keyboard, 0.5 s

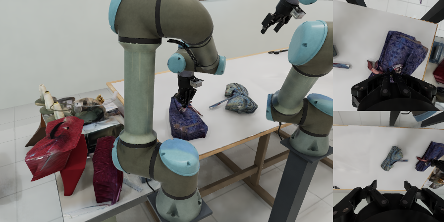R 490 264 1218, -23 88 42, -88 0 -48, 88. L 87 589 1068, 0 100 0, -77 0 -64, 10. Camera 788, 0 50 87, 100 1 0

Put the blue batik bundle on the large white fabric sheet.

L> z13
